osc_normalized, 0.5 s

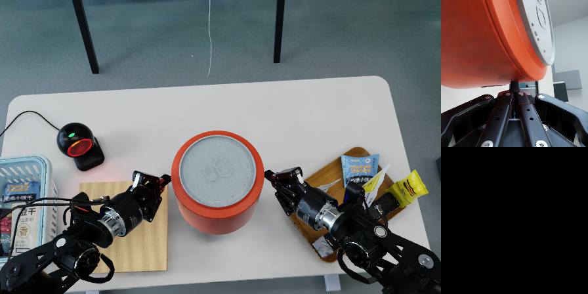R 399 -127 165, 69 59 -41, 51 1 86, 0. L 397 105 166, 67 -57 -47, 58 1 81, 0. Camera 86 -5 1068, 39 -2 -92, -4 -100 0

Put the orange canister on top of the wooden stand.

[0.086, 0.194, 0.024, -0.006, -0.001, 0.036, 1.00, 0.073, 0.187, 0.025, 0.003, -0.002, 0.035, 1.00]
